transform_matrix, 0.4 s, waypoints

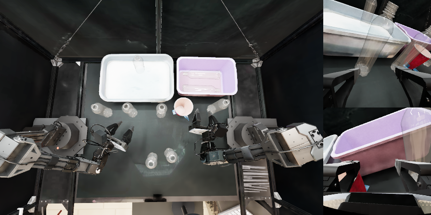R 110 -219 127, 96 -5 -26, -13 -94 -30, 59. L 47 152 107, 83 -46 -30, -33 -86 40, 66. Camera -2 0 857, 18 -3 -98, 0 -100 3
right matrix: 0.229 -0.130 0.965 0.110 -0.326 -0.944 -0.050 -0.219 0.917 -0.303 -0.258 0.127; gripper: 0.059
left matrix: 0.442 -0.329 0.835 0.047 0.232 -0.857 -0.460 0.152 0.866 0.397 -0.303 0.107; gripper: 0.066

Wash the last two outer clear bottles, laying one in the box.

right matrix: 0.073 -0.387 0.919 0.087 -0.087 -0.921 -0.381 -0.267 0.994 -0.052 -0.101 0.061
left matrix: 0.105 0.101 0.989 0.055 0.056 -0.994 0.096 0.242 0.993 0.046 -0.110 0.057; gripper: 0.067
